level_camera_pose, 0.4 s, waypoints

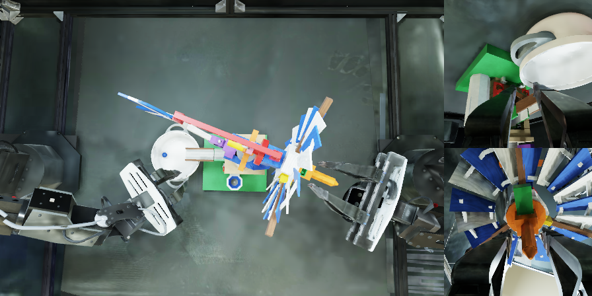R 144 421 -5, -91 0 41, -41 0 -91, 29. L -103 605 -13, 39 86 32, -60 -2 80, 18. Camera 694, -2 100 9, 100 2 0
R536605249409500541459500409029 L474651247539586532440498580018

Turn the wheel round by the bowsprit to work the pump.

R536606248408500540460499408030
